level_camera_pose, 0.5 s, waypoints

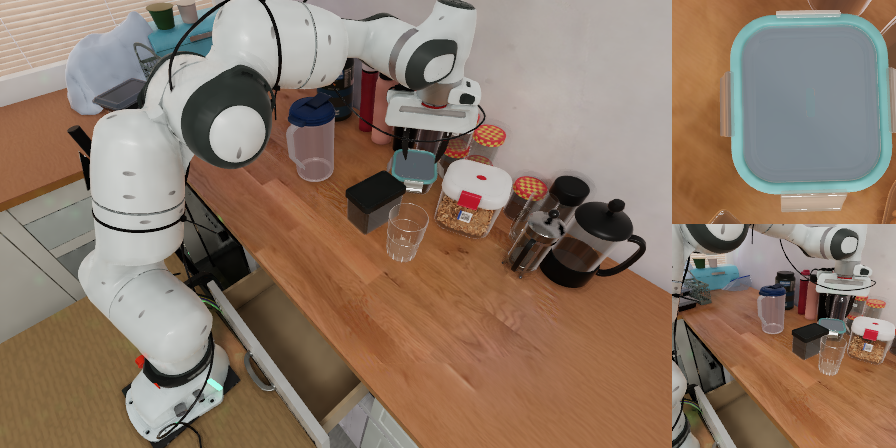R 214 532 706, 0 100 0, 98 0 -19, 70. Camera 865, 0 74 67, 100 0 0
R554633427500600500598500481070

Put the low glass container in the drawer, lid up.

R553658425506598481598491482070
